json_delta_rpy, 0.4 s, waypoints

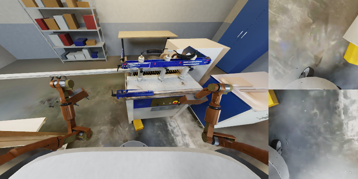R 469 -454 35, 18 0 -98, 1 -100 0, 84. L 488 457 48, 20 2 -98, 63 -77 11, 84. Base. Camera 121 2 626, 67 -1 -75, 0 -100 1

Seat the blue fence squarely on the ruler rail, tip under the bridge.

{"left": {"rotation": {"roll": 0.0, "pitch": 0.1, "yaw": 0.0}}, "base": {"forward": 19.0, "left": -5.6, "turn_left": 0.0}}
